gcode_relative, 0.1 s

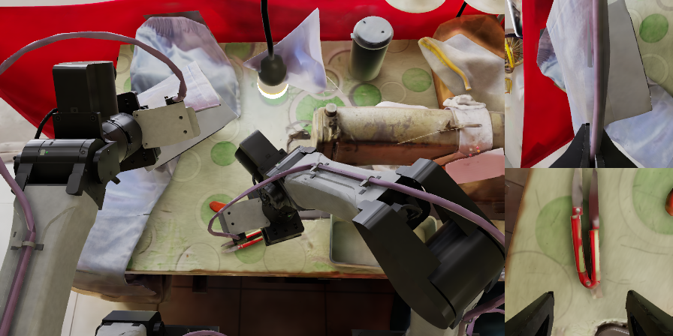R 221 33 55, -7 24 -97, 93 36 2, 48. L 321 215 280, 64 -3 -77, -75 -23 -62, 2. Camera -2 3 859, 39 7 -92, 3 -100 -6

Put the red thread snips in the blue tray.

T1 G91 G1 X0.4 Y0.5 Z-0.7 A0.1 B0.0 C0.2 S47.7
T2 G91 G1 X0.2 Y-0.7 Z0.5 A-0.2 B-0.1 C0.0 S0.0
